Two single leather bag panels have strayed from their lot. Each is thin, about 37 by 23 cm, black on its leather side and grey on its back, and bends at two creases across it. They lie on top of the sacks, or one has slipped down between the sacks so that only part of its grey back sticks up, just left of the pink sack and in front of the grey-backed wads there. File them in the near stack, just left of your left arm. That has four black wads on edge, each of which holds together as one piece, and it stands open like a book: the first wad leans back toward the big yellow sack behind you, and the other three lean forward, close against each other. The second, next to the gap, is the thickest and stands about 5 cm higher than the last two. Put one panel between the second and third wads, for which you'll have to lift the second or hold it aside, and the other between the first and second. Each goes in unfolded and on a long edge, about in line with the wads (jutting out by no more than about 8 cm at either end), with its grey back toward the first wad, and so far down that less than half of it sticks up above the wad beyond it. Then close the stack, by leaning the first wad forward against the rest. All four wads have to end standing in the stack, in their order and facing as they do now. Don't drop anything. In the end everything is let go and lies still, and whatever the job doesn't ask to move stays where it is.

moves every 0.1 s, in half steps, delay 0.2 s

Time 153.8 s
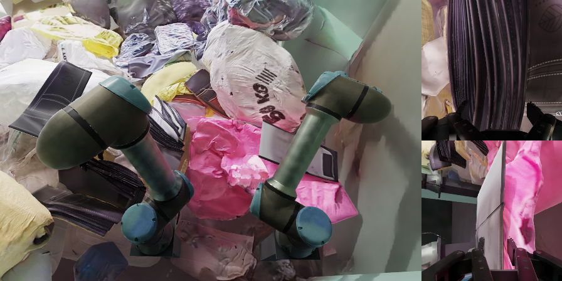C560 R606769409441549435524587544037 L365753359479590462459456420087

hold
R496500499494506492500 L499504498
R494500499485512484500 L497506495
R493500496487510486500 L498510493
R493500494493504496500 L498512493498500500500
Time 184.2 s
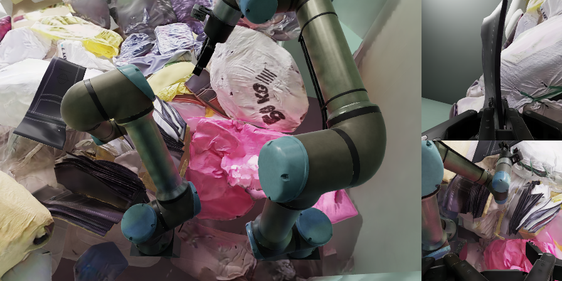C560 R486648397452585479510529595087 L348706418405519524525592529014

L502498499500498508491
L502498499499498506492
L500498498497500503492
L500498498497500503493
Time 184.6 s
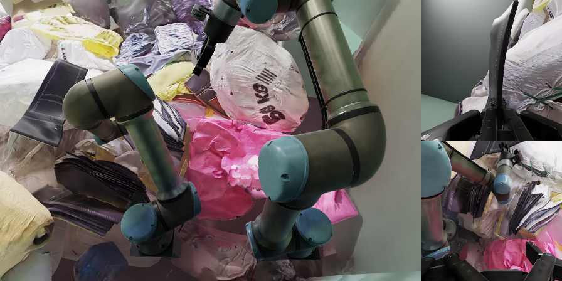C560 R486648397452585479510529595087 L348705418404514522521593530008

L500498498
L500498498
L500498498500498502493
L499496498
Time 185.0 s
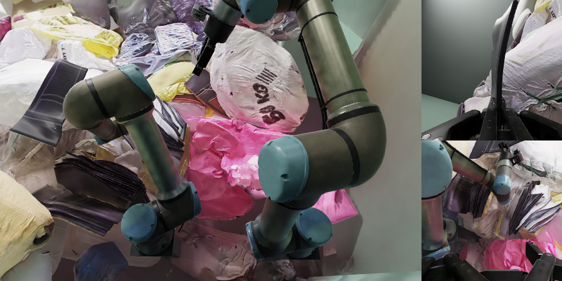C560 R486648397452585479510529595087 L348704418403512522519594530006

L499496498
hold
hold
hold
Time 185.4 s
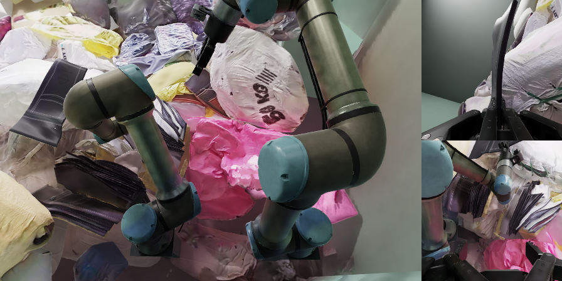C560 R486648397452585479510529595087 L348704417403511521518594531006

hold
L500488498498500501493
L501476496495500503493
L507450496
L513434497
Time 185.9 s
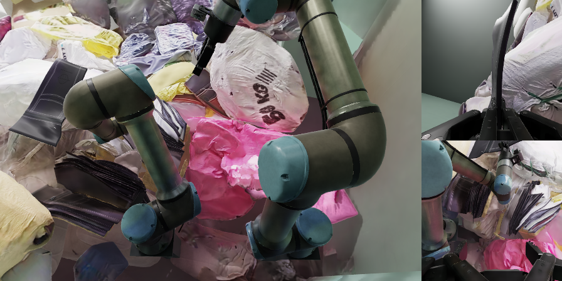C560 R486648397452585479510529595087 L348703417403511521517594529006

L535414484488502497493
L554408472475504494493
L567400461467504492493
L567400463465504493493
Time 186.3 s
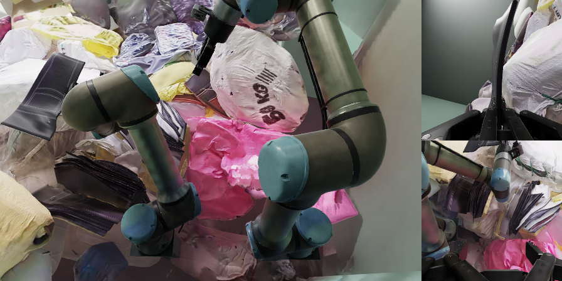C560 R486648397452585479510529595087 L351690415403513521518595524006

L567400463467504494493
L567404463465506493493
L567402461467506492493
L567402461467506492493
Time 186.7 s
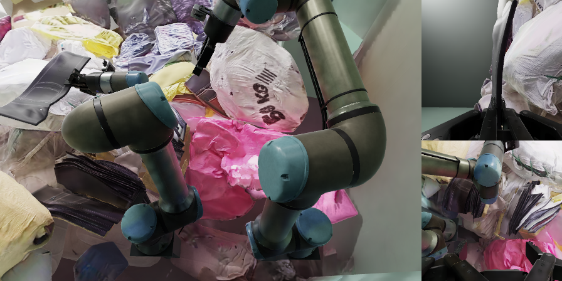C560 R486648397452585479510529595087 L363672409405522520523597502006

L567400463467504492493
L567400463467504494493
L543436478481502495493
L519472490492502498493
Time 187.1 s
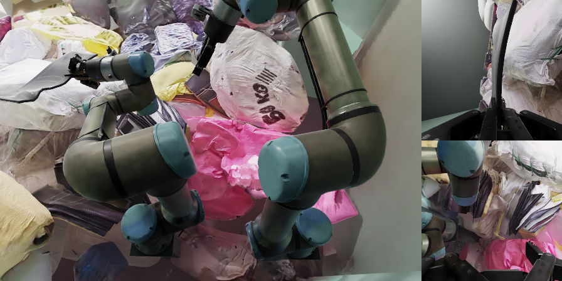C560 R486648397452585479510529595087 L375655402407531517528594480006

hold
hold
hold
hold
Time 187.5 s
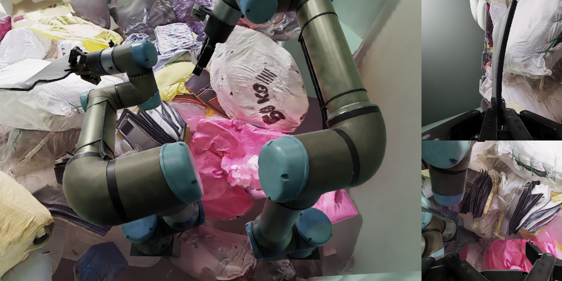C560 R486648397452585479510529595087 L379649400407534517529592474006

L498502500498500500493
L491508496488502497493
L482518491475504494493
L473528483461508490493
L469538476452510486493
L466548465443514482493
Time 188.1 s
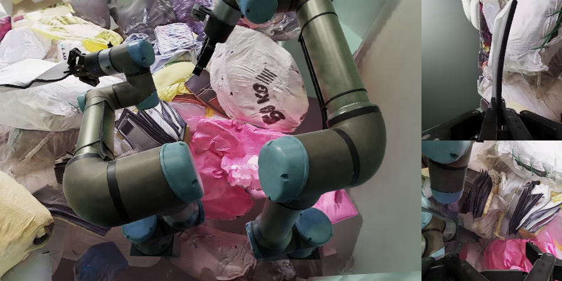C560 R486648397452585479510529595087 L377652399408537514530588464006

L464558454436518476493
L467564440431520471493
L475570428429524464493
L486572416430526458493
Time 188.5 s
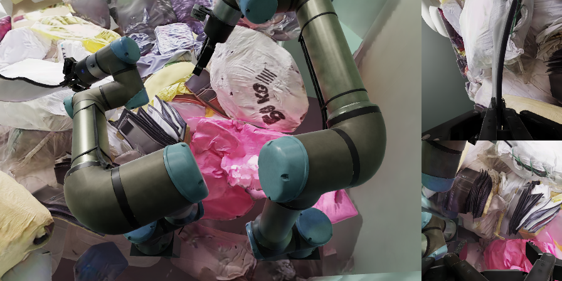C560 R486648397452585479510529595087 L371661392415553506535565433006

L496572406433528453493
L511572400437528447493
L526568395442530444493
L541560395451530440493
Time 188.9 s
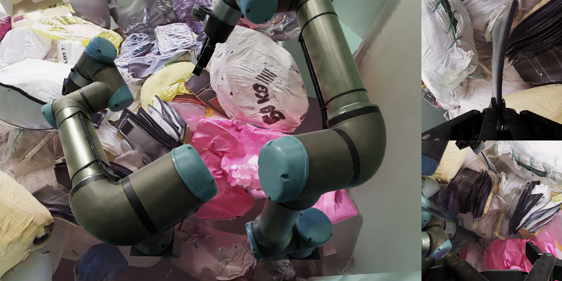C560 R486648397452585479510529595087 L369675377432573491533519408006

L552552398459530440493
L561544404467526442493
L567534414475526444493
L566526426482522448493
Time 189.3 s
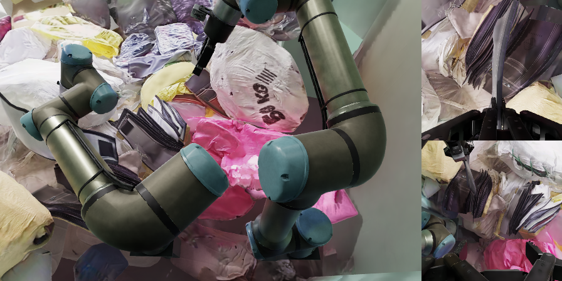C560 R486648397452585479510529595087 L376686358460588476515480403006

L562516439487518453493
L555510452491514463493
L544504465494510474493
L526502480498506485493
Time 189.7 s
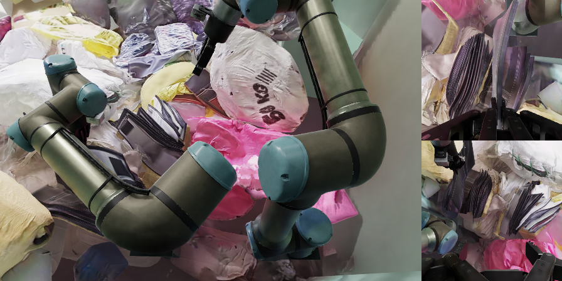C560 R486648397452585479510529595087 L388691344486594468493467406006

L512502493500502494493
hold
hold
hold
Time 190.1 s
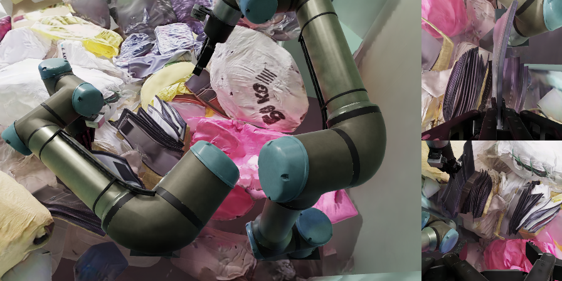C560 R486648397452585479510529595087 L393692341494594467487466407006

hold
L494508492
L487516486502500499493
L483522484
L483524485504500499493
L486520488
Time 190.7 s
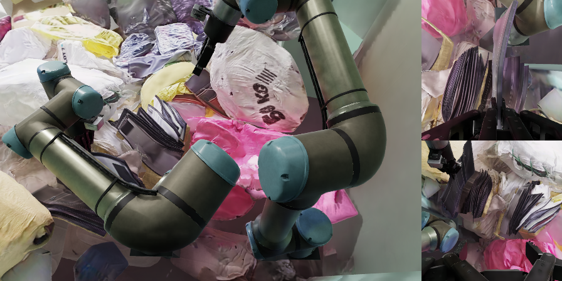C560 R486648397452585479510529595087 L391693340494594468487467406006

L485520486504500499493
L485520486
L483524484505500497493
L483524484
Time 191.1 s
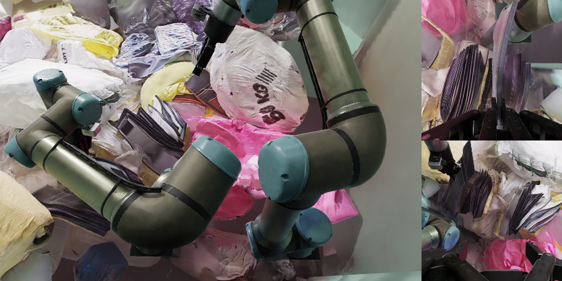C560 R486648397452585479510529595087 L389697337494595470486469406006

L487520486
L487522493502498500493
L488524497
L485530501
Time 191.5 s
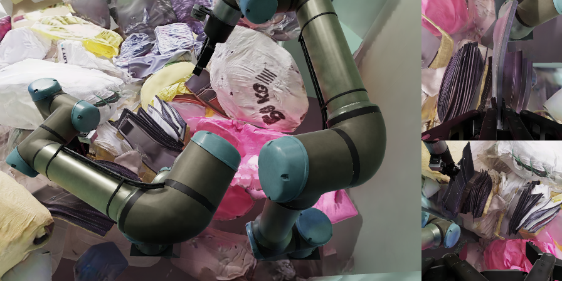C560 R486648397452585479510529595087 L386701334496596472486471405006

L485530501502500499493
L485532501
L488532499
L487532501
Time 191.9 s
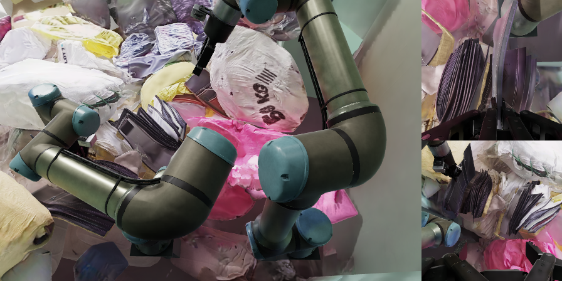C560 R486648397452585479510529595087 L383706334496596473487473405006

L485530501
L490520500
L490520500502500499493
L490522500
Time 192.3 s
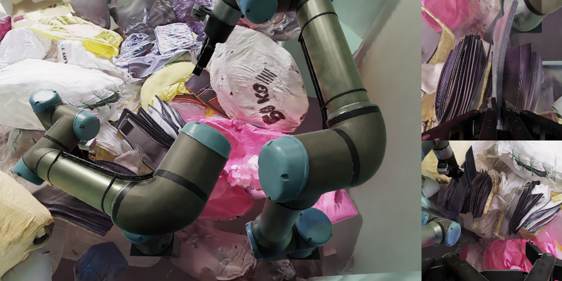C560 R486648397452585479510529595087 L381712334496596473487473405006

L487532501
L488532499
L488532499
L485530501502500499493
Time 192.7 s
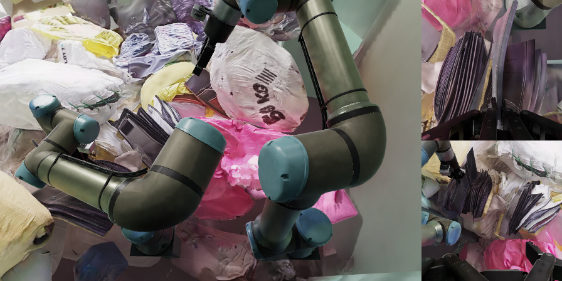C560 R486648397452585479510529595087 L379716334496597475487474404006

L485530501
L485530501
L492522500
L493520502
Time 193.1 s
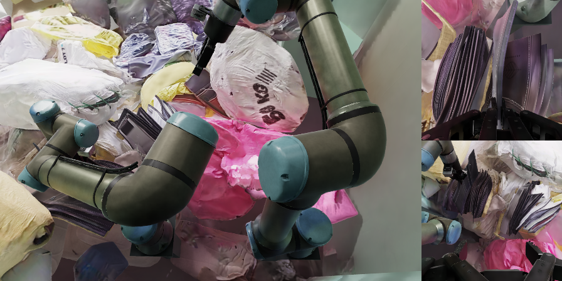C560 R486648397452585479510529595087 L377721334497597476487475404006

L495520505
L494524507
L496522507
L496518507
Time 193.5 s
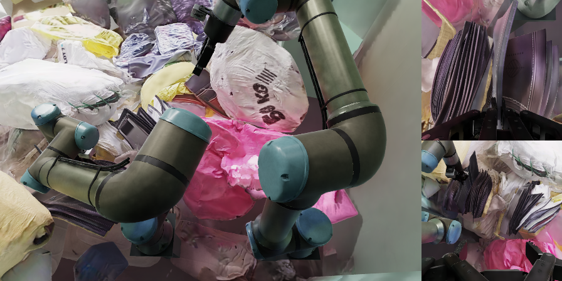C560 R486648397452585479510529595087 L375725335497597476487475404006

L496518507
L496516507
L497516505
L497512505
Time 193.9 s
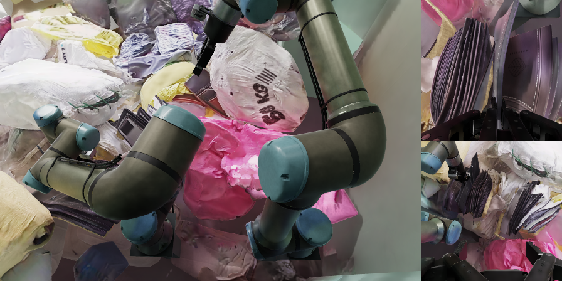C560 R486648397452585479510529595087 L374728336497597476486475404006

L499512504
L499512504
L499512504
L499508504
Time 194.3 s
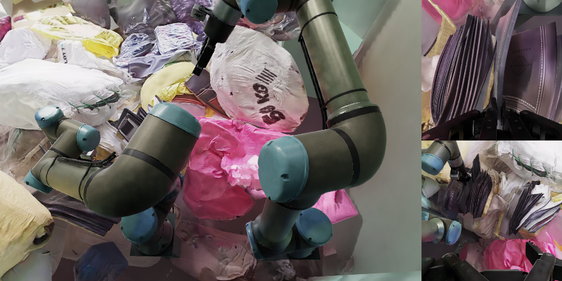C560 R486648397452585479510529595087 L374730337497597476486475404006

L501506502
L501506502
L500508502
L499508504
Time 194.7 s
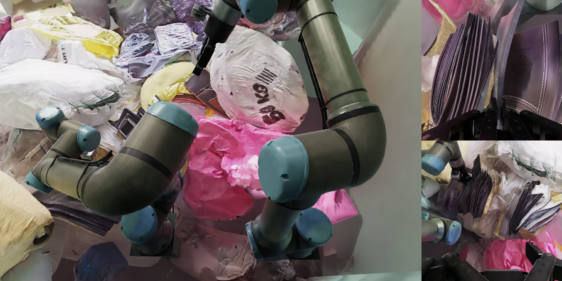C560 R486648397452585479510529595087 L373732337497597476486475404006

L500508502
L501508502
L501506502
L501506502
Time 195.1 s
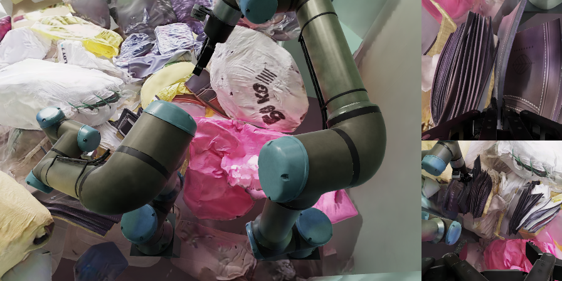C560 R486648397452585479510529595087 L373733338497597476486475404006

L501506502
L500508502
L500508502
L501508502
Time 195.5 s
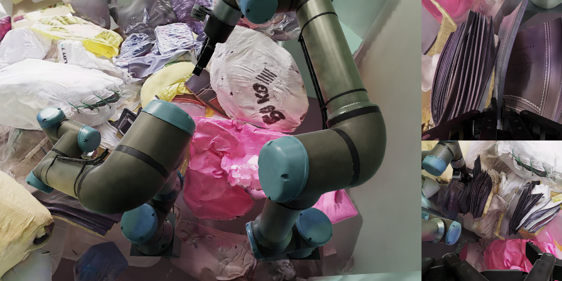C560 R486648397452585479510529595087 L373733338497597476486475404006

L502508500
L501508502
L502506500
hold
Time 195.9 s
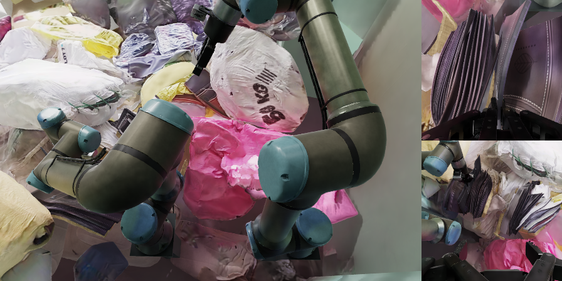C560 R486648397452585479510529595087 L372734338497597476486475404006

hold
hold
hold
L502502500498496501518
L502500500498496501518
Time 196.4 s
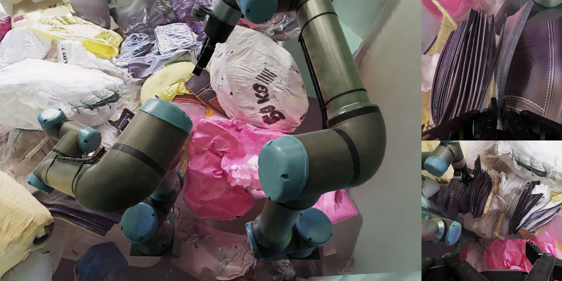C560 R486648397452585479510529595087 L372735338497597476486475404006

L503488503498496501518
L503474505500500500508
L509444513
L515424516
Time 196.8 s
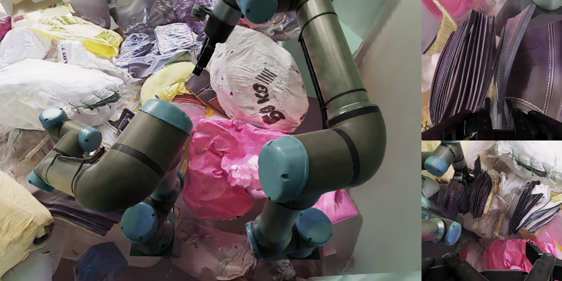C560 R486648397452585479510529595087 L373734338497597474488474404024

L514420518500498502478
L511436515500498500478
L506464510500500500479
L501484504500500500495
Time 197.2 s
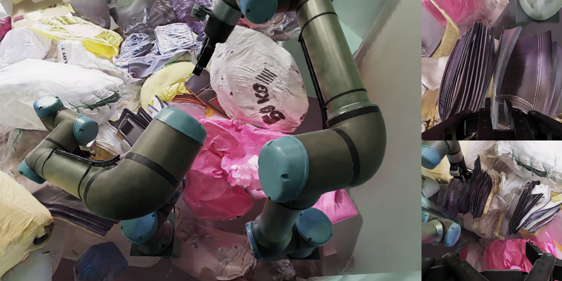C560 R486648397452585479510529595087 L376722341497597474488474404016

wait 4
L497498497
L493500486502500500497
L487504470505502497497
L481508450508504494497
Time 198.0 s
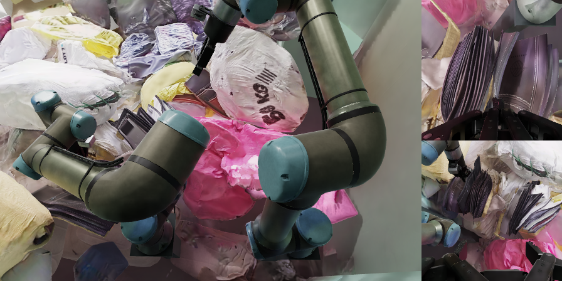C560 R486648397452585479510529595087 L376719341498597474488474404002

L479512435510506494500
L478514424512506495500
L478516416514508495500
L479516410514508495500
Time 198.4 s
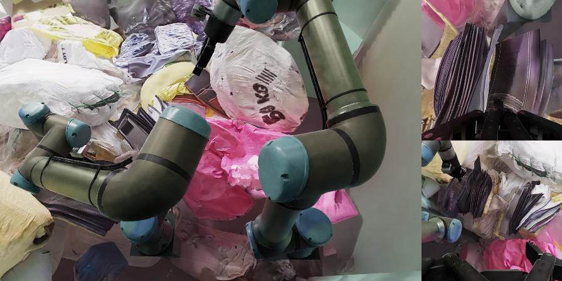C560 R486648397452585479510529595087 L373720332500598479486479403000

L484518405515508499500
L489520404514510501500
L493522405514510503500
L496522410511510505500
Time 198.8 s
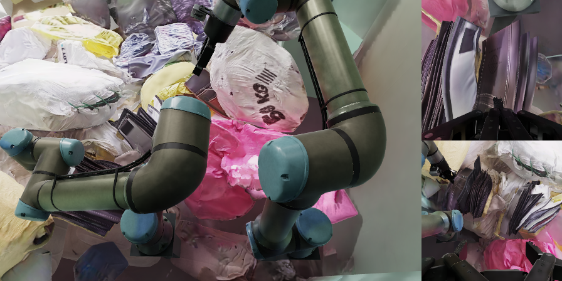C560 R486648397452585479510529595087 L369723316501599487481488403000

L498522415511510507500
L501520422508510508500
L503520429506510510500
L505518439504508509500
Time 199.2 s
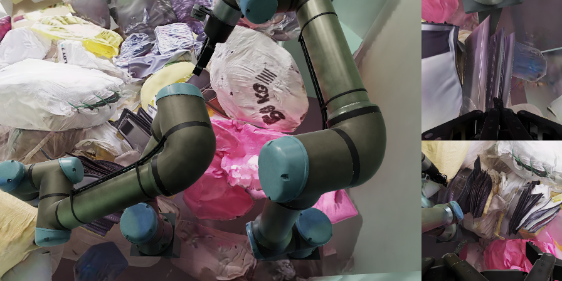C560 R486648397452585479510529595087 L368727300497600495476494403000

L506514450502506509500
L505510464500504506500
L503506478
L500504492
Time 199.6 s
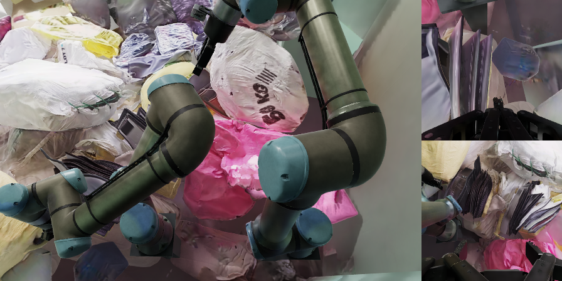C560 R486648397452585479510529595087 L369730289491600497472495404000

hold
hold
hold
hold
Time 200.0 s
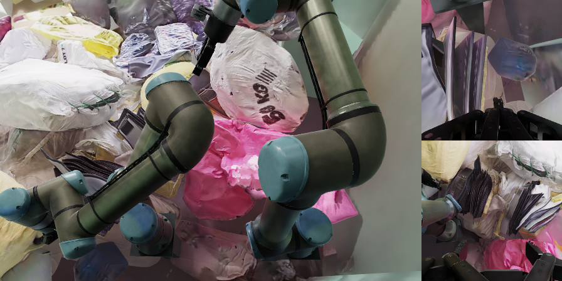C560 R486648397452585479510529595087 L369730287490599497472494404000

L500512502
L500522502500502500500
L497528503
L497528503502502499500
L497528503
L497528503
